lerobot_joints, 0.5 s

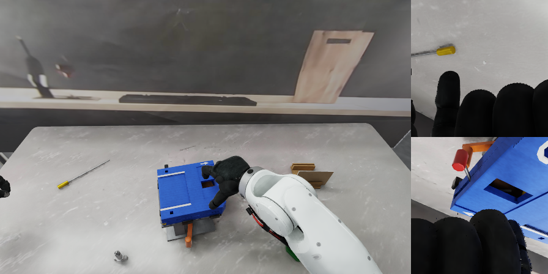R joints -81 -62 59 -114 -69 -4 40, 432 -43 166, -11 46 -88, -97 -22 0, 71, tips -26 -104 192, -9 -198 204, 2 -129 114, 45 -151 89, 21 -128 75. L joints 107 -7 -84 -72 -18 -4 -20, 425 560 152, 22 -74 -63, 61 61 -50, 32, tips -26 139 206, -25 172 194, -16 130 115, -2 131 104, 11 127 98. Camera 86 -10 711, 72 0 -70, 1 -100 1
{"right_j1.pos": -80.8, "right_j2.pos": -62.4, "right_j3.pos": 59.4, "right_j4.pos": -114.2, "right_j5.pos": -69.4, "right_j6.pos": -3.5, "right_j7.pos": 39.7, "right_grip.pos": 73, "right_thumb_x.pos": -26.3, "right_thumb_y.pos": -104.5, "right_thumb_z.pos": 192.3, "right_index_x.pos": -9.3, "right_index_y.pos": -198.1, "right_index_z.pos": 204.5, "right_middle_x.pos": 2.0, "right_middle_y.pos": -129.4, "right_middle_z.pos": 113.8, "right_ring_x.pos": 44.7, "right_ring_y.pos": -150.8, "right_ring_z.pos": 88.9, "right_little_x.pos": 21.0, "right_little_y.pos": -127.6, "right_little_z.pos": 74.9, "left_j1.pos": 107.2, "left_j2.pos": -6.9, "left_j3.pos": -84.4, "left_j4.pos": -71.9, "left_j5.pos": -18.3, "left_j6.pos": -4.3, "left_j7.pos": -20.2, "left_grip.pos": 33, "left_thumb_x.pos": -26.4, "left_thumb_y.pos": 139.2, "left_thumb_z.pos": 205.6, "left_index_x.pos": -25.0, "left_index_y.pos": 171.7, "left_index_z.pos": 193.6, "left_middle_x.pos": -16.1, "left_middle_y.pos": 130.4, "left_middle_z.pos": 115.4, "left_ring_x.pos": -2.1, "left_ring_y.pos": 131.3, "left_ring_z.pos": 104.1, "left_little_x.pos": 11.4, "left_little_y.pos": 127.2, "left_little_z.pos": 97.5}

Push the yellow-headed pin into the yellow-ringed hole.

{"right_j1.pos": -80.8, "right_j2.pos": -62.4, "right_j3.pos": 59.4, "right_j4.pos": -114.2, "right_j5.pos": -69.4, "right_j6.pos": -3.5, "right_j7.pos": 39.7, "right_grip.pos": 75, "right_thumb_x.pos": -26.0, "right_thumb_y.pos": -104.6, "right_thumb_z.pos": 192.3, "right_index_x.pos": -9.1, "right_index_y.pos": -197.9, "right_index_z.pos": 204.4, "right_middle_x.pos": 2.0, "right_middle_y.pos": -129.4, "right_middle_z.pos": 113.9, "right_ring_x.pos": 44.7, "right_ring_y.pos": -150.8, "right_ring_z.pos": 88.9, "right_little_x.pos": 21.0, "right_little_y.pos": -127.6, "right_little_z.pos": 74.8, "left_j1.pos": 95.7, "left_j2.pos": -23.5, "left_j3.pos": -84.7, "left_j4.pos": -68.2, "left_j5.pos": 8.7, "left_j6.pos": -2.0, "left_j7.pos": -14.8, "left_grip.pos": 36, "left_thumb_x.pos": -25.9, "left_thumb_y.pos": 139.6, "left_thumb_z.pos": 205.4, "left_index_x.pos": -24.7, "left_index_y.pos": 171.4, "left_index_z.pos": 193.4, "left_middle_x.pos": -16.1, "left_middle_y.pos": 130.4, "left_middle_z.pos": 115.4, "left_ring_x.pos": -2.1, "left_ring_y.pos": 131.3, "left_ring_z.pos": 104.1, "left_little_x.pos": 11.4, "left_little_y.pos": 127.2, "left_little_z.pos": 97.4}
